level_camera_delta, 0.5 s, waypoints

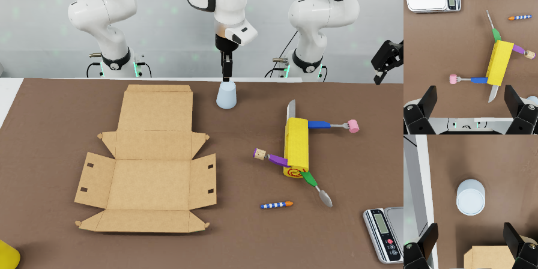R 81 743 813, 1 100 1, 1 1 -100, 88. L 445 511 525, -3 100 -3, -100 -3 -1, 87. Camera 896, 0 81 59, 100 0 0

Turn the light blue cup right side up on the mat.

R515546500499493501500
